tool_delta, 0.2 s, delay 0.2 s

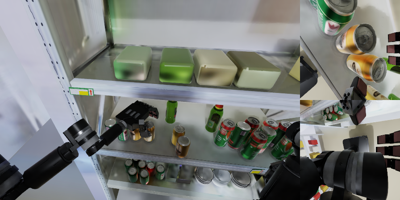R 474 608 224, -1 85 52, 3 52 -85, 81, tips -30 89 163, -6 173 197, -11 198 173, -6 218 145. L -10 588 539, 93 37 -3, 10 -32 -94, 104, tips -29 -95 161, 25 -205 204, 17 -228 178, 18 -247 147. Base. Camera 685, 1 59 81, 100 -1 0

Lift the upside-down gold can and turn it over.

R500500500500500500499i501500500m500500500r500500500 L504509499500500500499t500500500i501500500 B500500500
